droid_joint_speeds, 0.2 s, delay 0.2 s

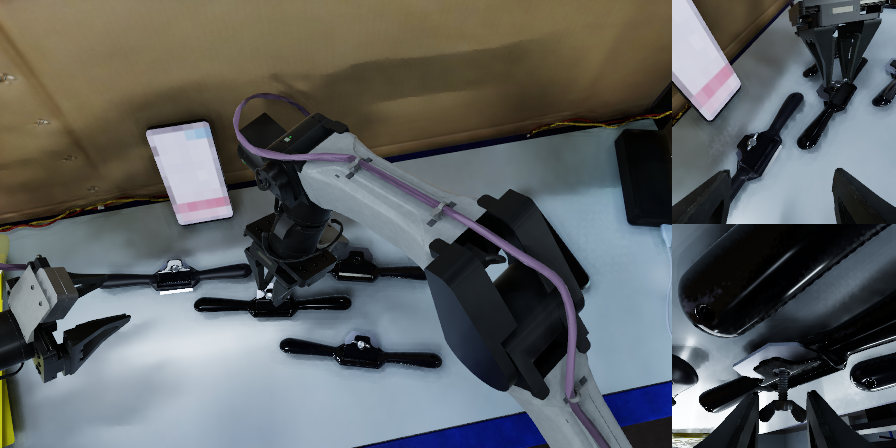R joints 32 144 119 -69 -31 86, 350 87 39, -32 40 -86, -82 -58 4, 24. L joints 32 118 74 -63 63 109, 349 273 111, 36 -83 -44, -91 -40 1, 53. Camera 112 50 739, 41 -8 -91, -19 -98 0

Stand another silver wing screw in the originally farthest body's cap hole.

[-0.02, 0.05, 0.07, -0.04, 0.00, -0.02, 0.79, 0.00, 0.00, 0.00, 0.00, 0.00, 0.00, 0.42]
